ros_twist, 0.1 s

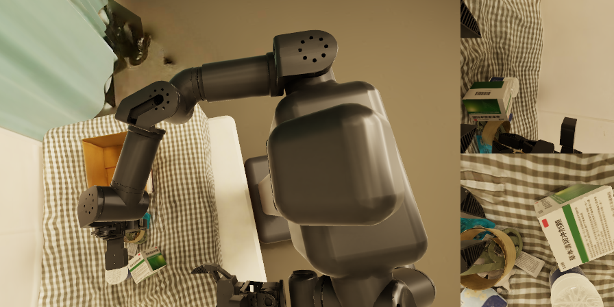R 522 33 82, -2 17 -98, 100 4 -1, 26. L 366 229 177, 96 -15 -24, -15 -99 1, 94. Camera 208 31 953, -4 -22 -97, -99 17 0

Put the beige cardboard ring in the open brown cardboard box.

right_twist: {linear: {x: -0.010, y: 0.004, z: -0.010}, angular: {x: 0.01, y: 0.04, z: -0.01}}
right_gripper: {position: 0.026}
left_twist: {linear: {x: 0.000, y: 0.000, z: 0.000}, angular: {x: 0.00, y: 0.00, z: 0.00}}
left_gripper: {position: 0.094}
